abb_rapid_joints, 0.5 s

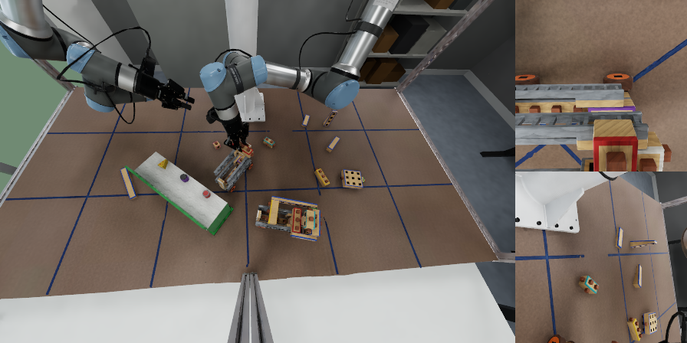R joints 46 -87 116 -14 137 -74, 327 -221 334, -3 83 -56, 11 56 82, 42. L joints -29 -156 -87 -61 -96 61, 463 -17 218, 16 22 -96, -79 61 1, 32. Camera 857 1 809, -41 7 -91, 6 100 5
T_ROB_R: MoveAbsJ [46.4,-87.3,116.0,-14.2,137.1,-74.2], vmax, fine, tool0;
T_ROB_R: g_MoveTo 41.7;
T_ROB_L: MoveAbsJ [-29.0,-155.8,-86.6,-61.0,-96.4,60.7], vmax, fine, tool0;
T_ROB_L: g_MoveTo 31.5;

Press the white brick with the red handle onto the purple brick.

T_ROB_L: MoveAbsJ [-28.7,-156.1,-83.7,-64.2,-96.4,60.7], vmax, fine, tool0;
T_ROB_L: g_MoveTo 0.2;
